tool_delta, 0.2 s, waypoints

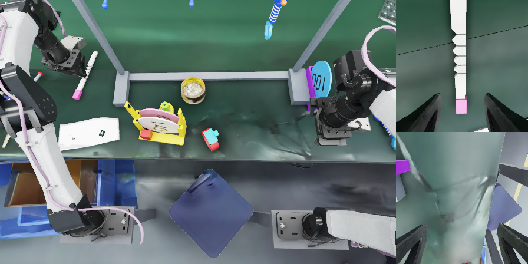R 317 594 197, 1 100 1, 1 1 -100, 75. L -421 659 418, 3 100 -4, 98 -3 -22, 47. Camera 715, -1 95 30, 100 2 0

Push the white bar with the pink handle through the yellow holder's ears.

R500500500500500500501 L500500500500500500501
